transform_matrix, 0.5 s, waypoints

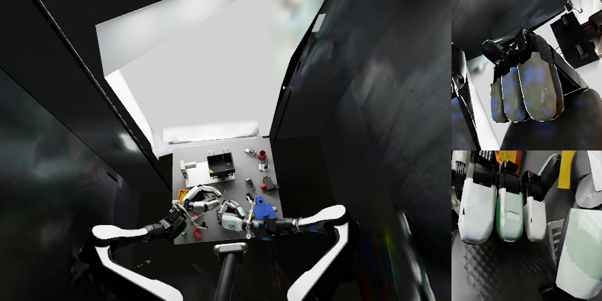R 364 12 18, 42 17 -89, 16 -98 -11, 12, tips 48 87 67, 52 51 73, 23 78 2, 36 76 -13, 48 75 -28. L 348 48 172, 12 -76 64, 87 -23 -44, 19, tips 30 -98 64, 34 -57 69, 9 -85 -1, 27 -83 -16, 40 -82 -29. Camera 74 8 1189, 43 0 -90, -4 -100 -2
right matrix: 0.894 0.158 0.420 0.364 0.095 -0.982 0.166 0.012 0.439 -0.108 -0.892 0.018; gripper: 0.012; thumb: 0.048 0.087 0.067; index: 0.052 0.051 0.073; middle: 0.023 0.078 0.002; ring: 0.036 0.076 -0.013; little: 0.048 0.075 -0.028
left matrix: -0.481 0.868 0.122 0.348 -0.608 -0.230 -0.760 0.048 -0.631 -0.440 0.639 0.172; gripper: 0.019; thumb: 0.030 -0.098 0.064; index: 0.034 -0.057 0.069; middle: 0.009 -0.085 -0.001; ring: 0.027 -0.083 -0.016; little: 0.040 -0.082 -0.029

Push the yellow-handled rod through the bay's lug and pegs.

right matrix: 0.897 0.156 0.414 0.373 0.082 -0.978 0.191 0.017 0.435 -0.138 -0.890 0.020; gripper: 0.000
left matrix: -0.481 0.868 0.122 0.348 -0.608 -0.230 -0.760 0.048 -0.631 -0.440 0.638 0.172; gripper: 0.024; index: 0.034 -0.058 0.068
